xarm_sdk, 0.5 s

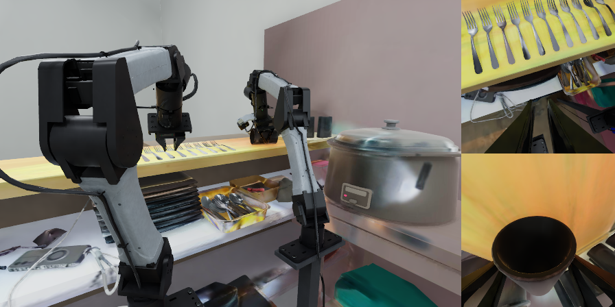R 384 -373 272, 21 -31 -93, 87 -38 33, 88. L 231 91 292, 59 -17 -79, -28 -96 0, 24. Camera -401 311 400, 82 -54 -20, -55 -83 0
right.set_servo_cartesian([384.4, -372.5, 272.0, 160.5, 11.1, 62.6])
right.set_gripper_position(761)
left.set_servo_cartesian([230.9, 90.6, 291.8, 179.9, -37.6, -16.0])
left.set_gripper_position(209)

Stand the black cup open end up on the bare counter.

right.set_servo_cartesian([384.0, -372.6, 271.7, 160.6, 11.2, 62.6])
right.set_gripper_position(396)
left.set_servo_cartesian([230.8, 90.5, 292.0, 179.8, -37.6, -16.0])
left.set_gripper_position(214)
